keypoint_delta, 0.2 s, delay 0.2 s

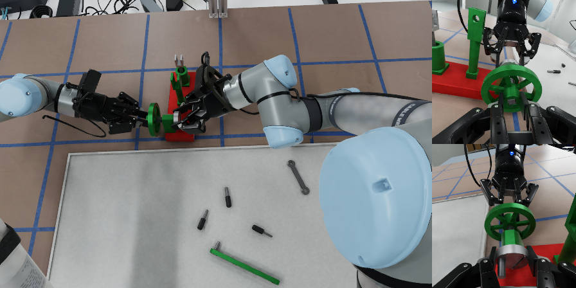R -130 723 396, -83 55 -6, 3 14 99, 47. L -210 726 398, 93 35 -11, -2 -25 -97, 26. Camera 792, -3 91 41, 100 4 0

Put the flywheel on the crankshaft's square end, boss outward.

R500500500501506540499494460 L507499499501506526500493476
